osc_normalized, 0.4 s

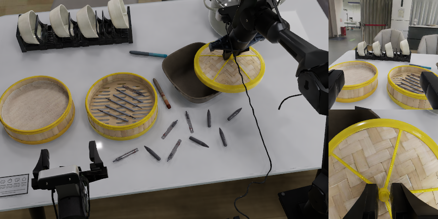R 463 -183 150, 35 6 -93, 14 -99 -1, 12. L 182 290 202, 100 0 2, 0 -100 1, 90. Camera -298 165 966, 59 -12 -80, -18 -98 1

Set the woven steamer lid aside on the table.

[-0.064, -0.279, 0.007, -0.006, 0.006, -0.071, 1.00, 0.000, 0.000, 0.000, 0.000, 0.000, 0.000, -1.00]
